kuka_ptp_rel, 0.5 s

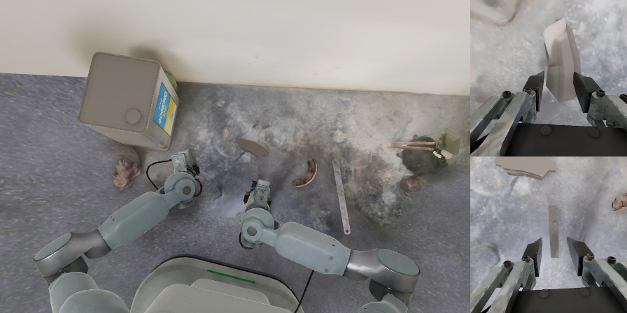R joints -27 61 -62 102 102 -3 73, 329 -30 109, 35 0 -94, 0 -100 -1, 35. L joints 59 -51 14 -95 -92 18 -61, 369 249 57, 30 14 -94, 39 -92 -1, 36. Camera 280 39 1268, 13 3 -99, 22 -97 0

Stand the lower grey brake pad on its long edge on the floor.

R: PTP_REL {A1 0.08, A2 -0.58, A3 0.32, A4 0.44, A5 0.44, A6 -0.14, A7 -0.89}
R: GRIP(35.9)
L: PTP_REL {A1 0.33, A2 0.41, A3 -0.35, A4 -0.97, A5 -0.37, A6 0.28, A7 0.45}
L: GRIP(0.0)
